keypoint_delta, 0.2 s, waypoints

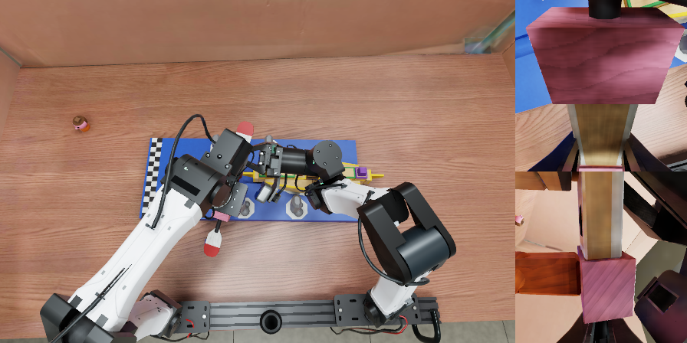R -45 666 290, -99 -12 6, 7 -86 -50, 9. L -71 706 208, 6 98 20, 95 0 -32, 31. Camera 909, 0 93 36, 100 0 0

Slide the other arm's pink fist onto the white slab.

R496506495500496490499511500 L500500500487500504513500495
